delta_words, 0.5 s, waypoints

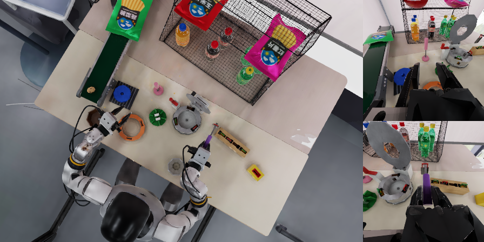R 100 1132 13, 42 51 75, 88 -1 -48, 16. L -221 1116 145, 66 31 68, 72 0 -70, 33. Camera 1268, 0 100 9, 100 0 0

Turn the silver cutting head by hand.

R right 62 up 10 near 53 cw 8 close 16 L right 0 open 1
